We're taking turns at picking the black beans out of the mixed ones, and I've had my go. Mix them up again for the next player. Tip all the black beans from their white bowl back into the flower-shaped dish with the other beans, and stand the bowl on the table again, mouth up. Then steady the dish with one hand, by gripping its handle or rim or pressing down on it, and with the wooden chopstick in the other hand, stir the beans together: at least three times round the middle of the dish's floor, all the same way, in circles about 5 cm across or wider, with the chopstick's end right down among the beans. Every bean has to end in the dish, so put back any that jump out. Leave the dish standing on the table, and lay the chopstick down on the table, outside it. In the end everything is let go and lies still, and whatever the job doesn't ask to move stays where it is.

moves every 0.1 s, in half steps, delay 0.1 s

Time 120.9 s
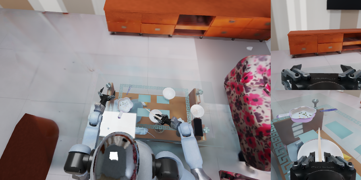C565 R545798326437561548561500579024e598738201 L447770379524524594597500476104e417768219

R500504500500500500477
R500502500500500500488
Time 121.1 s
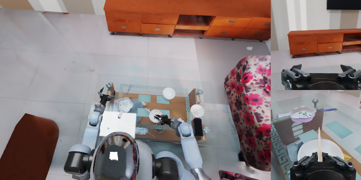C565 R545799326437561548561500579009e598738201 L447770379524524594597500476104e417768219

R500502500500500500496
R500502500500500500496
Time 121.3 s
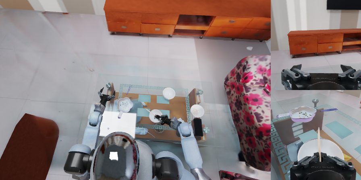C565 R545799326437561548561500579005e598738201 L447770379524524594597500476104e417768219

hold
R502492499 L515504494498504501500
R502482499 L527506486494508502500
R499462511503496495496 L562514470488518503488e444488507
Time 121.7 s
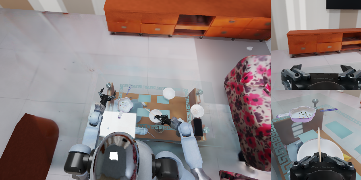C565 R545798326437561548561500579005e599737201 L449771378525526593597500474104e416767219

R497448519504494493496 L590520456484526502488e429486514
R499440548513486486496 L610524447483532505481
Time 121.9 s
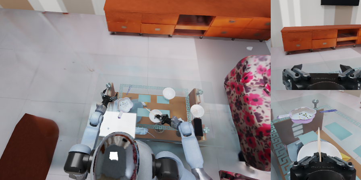C565 R545795327438562548560499580005e600736202 L456773375531531590594499467097e411766220

R498442567517478481496 L618520446482534503487
R498446582518474476496 L620520446480536503482
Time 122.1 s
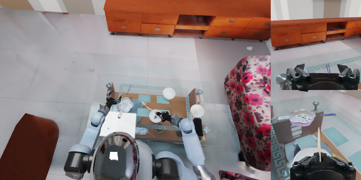C565 R545789333439564547555492583005e603735208 L467776369541538583590498456086e406766222

R498454590519474472496 L618520446480536503487e465498560
R497454594521474471496 L618518446482534503482e408474602
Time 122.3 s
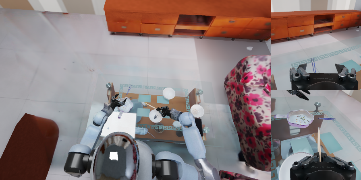C565 R545784341441567545545481587005e607735218 L479779363551545574584495445076e403765227

R495452593522474473496 L616522447483534505487
R494454585518476476496 L615532445482536509483
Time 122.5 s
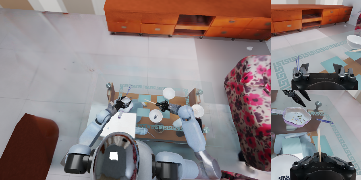C565 R544780351443569545534470589005e609734229 L492781357559549564577490437065e394762238

R492456577517478479496 L615530445481536507488e448442664
R492470554513486486496 L614528447483536507488e480444659
